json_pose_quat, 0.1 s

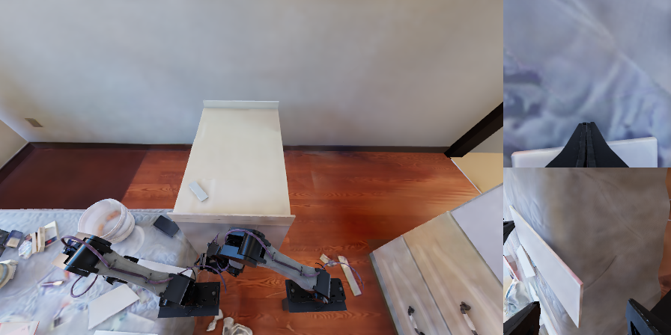R 132 239 44, 2 78 -63, -2 -63 -78, 59. L 133 588 8, 21 29 -93, 96 -25 13, 0. Camera -78 30 1046, 63 -4 -78, -3 -100 2
{"right": {"position": [0.132, 0.239, 0.044], "rotation": [0.431, -0.902, 0.015, -0.004], "gripper": 0.059}, "left": {"position": [0.133, 0.588, 0.008], "rotation": [0.052, -0.773, -0.608, -0.174], "gripper": 0.000}}

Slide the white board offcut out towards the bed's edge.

{"right": {"position": [0.132, 0.239, 0.045]}, "left": {"position": [0.132, 0.582, 0.007], "rotation": [0.048, -0.775, -0.608, -0.168]}}
